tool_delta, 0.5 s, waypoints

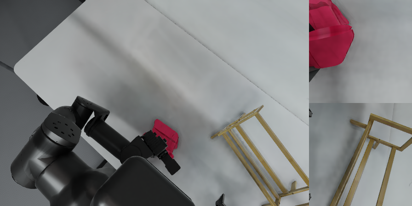R 332 908 -194, 34 60 73, 90 1 -43, 107. L 19 978 4, 10 99 -8, -78 3 -63, 40. Camera 1052, 0 98 22, 100 0 0

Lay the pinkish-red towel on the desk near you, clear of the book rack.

L499514509499500500461
